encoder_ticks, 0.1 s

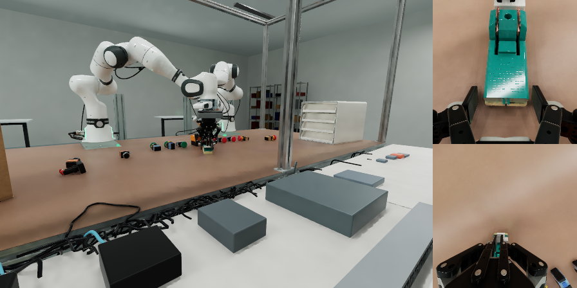R joints 14 50 28 -83 -28 127 80, 583 -104 57, 1 0 -100, -50 -86 0, 12. L joints -46 49 -3 -96 125 164 -139, 484 -46 10, 62 -36 -70, -50 -87 0, 65. Camera 1474 -734 245, -78 60 -17, 61 80 1
2211,2619,2367,1108,1735,3491,2958,12,1522,2600,2018,961,3470,3909,469,65

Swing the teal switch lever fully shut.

2200,2588,2378,1099,1750,3467,2951,12,1514,2582,2031,958,3431,3918,506,68
